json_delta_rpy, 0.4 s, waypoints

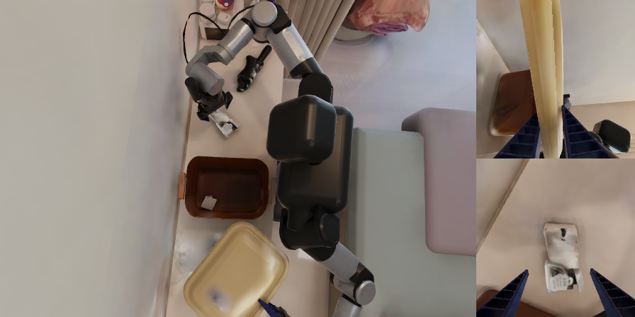R 335 -199 86, -4 5 -100, -73 -68 -1, 89. L 94 459 236, 84 -53 7, -6 4 100, 27. Camera 200 178 1227, 2 -17 -98, -99 -13 0

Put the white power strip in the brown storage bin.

{"right": {"position": {"x": -7.4, "y": -5.1, "z": -66.7}, "rotation": {"roll": 0.2, "pitch": 0.7, "yaw": 5.4}, "grip": 0.87}, "left": {"position": {"x": 0.1, "y": 0.2, "z": 0.1}, "grip": 0.00}}
